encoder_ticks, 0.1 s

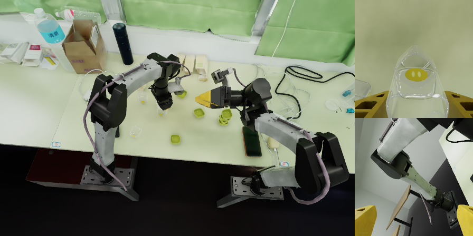R joints 23 78 39 52 -73 74, 226 -39 293, -11 99 7, 47 12 -88, 79. L joints -31 116 98 -73 1 27, 329 113 86, -2 1 -100, -85 -53 1, 46. Camera -161 25 852, 48 1 -88, 7 -100 2
2310,2941,2494,2642,1220,2887,79,1697,3373,3158,1222,2055,2360,46

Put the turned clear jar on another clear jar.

2310,2941,2494,2642,1220,2887,79,1698,3372,3130,1251,2055,2362,36
